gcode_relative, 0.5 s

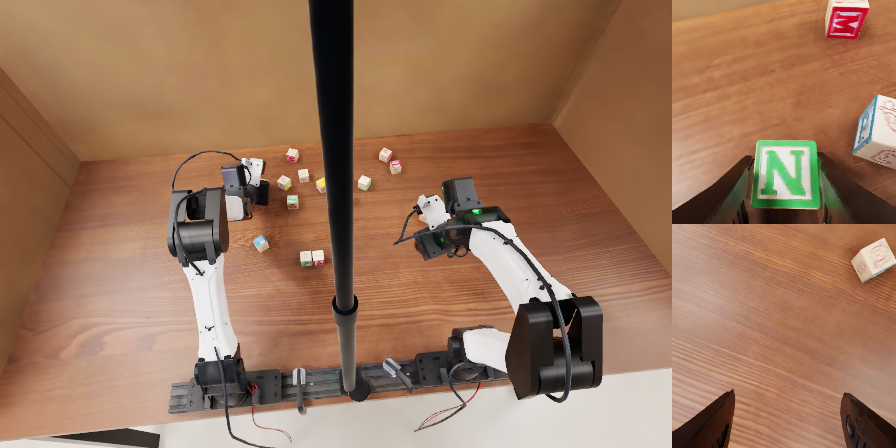R 266 -222 130, 40 15 -90, 33 -94 -1, 60. L 585 202 21, 78 -26 -57, -31 -95 1, 34. Camera -166 21 901, 55 -3 -83, -10 -100 -3

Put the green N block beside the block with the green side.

T1 G91 G1 X0.0 Y0.0 Z0.0 A0.0 B0.0 C0.0 S59.8
T2 G91 G1 X-10.7 Y-0.5 Z42.4 A6.4 B-0.6 C-4.4 S15.9
